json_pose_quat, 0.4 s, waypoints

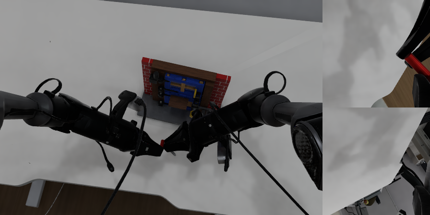R 245 -6 110, -28 76 -59, -89 2 45, 5. L 225 26 132, -4 -79 -61, -43 -54 73, 12. Camera 5 -17 886, 39 5 -92, 13 -99 0
{"right": {"position": [0.245, -0.006, 0.110], "rotation": [0.140, -0.551, 0.701, 0.431], "gripper": 0.005}, "left": {"position": [0.225, 0.026, 0.132], "rotation": [0.433, 0.874, -0.206, 0.076], "gripper": 0.012}}

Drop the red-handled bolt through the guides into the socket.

{"right": {"position": [0.245, -0.005, 0.109], "rotation": [0.140, -0.553, 0.699, 0.431], "gripper": 0.000}, "left": {"position": [0.228, 0.024, 0.135], "rotation": [0.434, 0.873, -0.208, 0.078], "gripper": 0.000}}
